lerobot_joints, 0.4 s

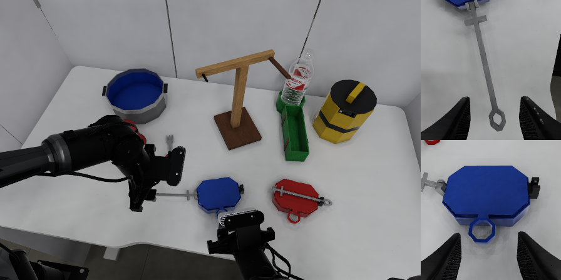R joints 68 98 -21 64 -38 -18, 200 -65 76, 68 34 -65, 38 -92 -7, 45. L joints -39 91 -57 -1 57 48, 227 125 134, 3 -6 -100, -100 -8 -2, 41. Camera 20 -46 716, 52 9 -85, 17 -98 0
{"right_j1.pos": 68.5, "right_j2.pos": 97.7, "right_j3.pos": -21.4, "right_j4.pos": 64.0, "right_j5.pos": -38.2, "right_j6.pos": -18.1, "right_grip.pos": 46, "left_j1.pos": -39.1, "left_j2.pos": 90.7, "left_j3.pos": -57.5, "left_j4.pos": -1.2, "left_j5.pos": 57.0, "left_j6.pos": 48.1, "left_grip.pos": 41}

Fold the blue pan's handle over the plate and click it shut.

{"right_j1.pos": 82.4, "right_j2.pos": 114.7, "right_j3.pos": -22.4, "right_j4.pos": 70.7, "right_j5.pos": -58.6, "right_j6.pos": -4.9, "right_grip.pos": 46, "left_j1.pos": -33.1, "left_j2.pos": 85.4, "left_j3.pos": -53.7, "left_j4.pos": -3.7, "left_j5.pos": 57.7, "left_j6.pos": 41.2, "left_grip.pos": 40}
